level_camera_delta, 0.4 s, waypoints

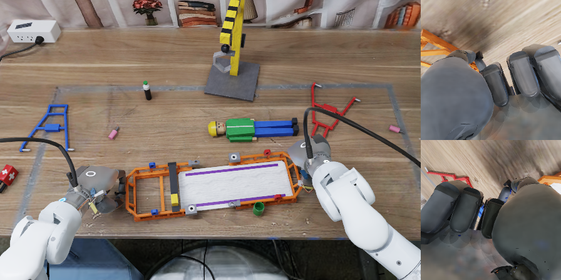R 237 839 410, 29 96 3, 4 2 -100, 3, tips -29 -162 221, -27 -172 222, -10 -145 132, 11 -149 125, 27 -153 115. L -219 837 352, 17 98 8, -17 -5 98, 4, tips -22 158 228, -24 170 229, -4 146 139, 19 148 135, 33 153 123. Camera 879, 0 86 52, 100 0 0

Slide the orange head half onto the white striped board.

R500500500500500500497t500500500i500500500m500500500 L512499503500500500496t500500500i500500500m500500500
